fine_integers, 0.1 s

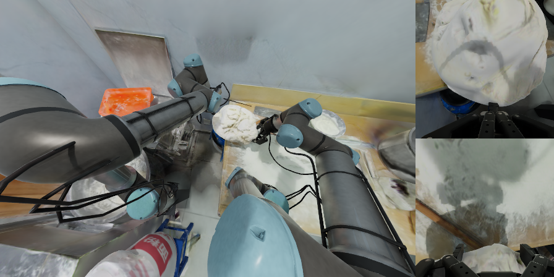R 356 -268 138, 9 30 -95, -94 34 2, 88. L 492 -23 166, -17 -31 -93, -90 44 2, 0. Camera 61 0 770, 39 1 -92, 1 -100 -1
35578,-26770,13804,-16478,23520,2872,8760,49187,-2299,16584,14952,-23818,2456,2

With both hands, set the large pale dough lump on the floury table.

34796,-28302,13299,-16137,23732,2815,8760,48868,-5371,16433,14357,-23824,2691,0
